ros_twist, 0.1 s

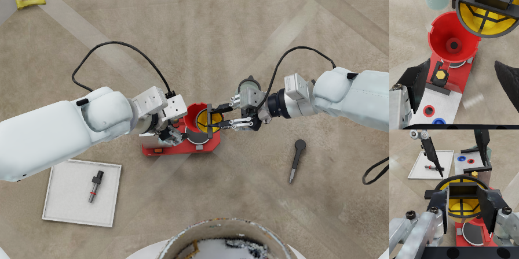R 433 -56 239, 3 88 -47, 99 -9 -11, 30. L 441 14 211, 13 -49 -86, -97 -26 0, 70. Camera 102 24 1435, 25 -3 -97, -11 -99 0

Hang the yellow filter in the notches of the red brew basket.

right_twist: {linear: {x: 0.063, y: 0.052, z: -0.066}, angular: {x: 0.42, y: -0.25, z: 0.13}}
right_gripper: {position: 0.000}
left_twist: {linear: {x: 0.000, y: 0.000, z: 0.000}, angular: {x: 0.00, y: 0.00, z: 0.00}}
left_gripper: {position: 0.070}
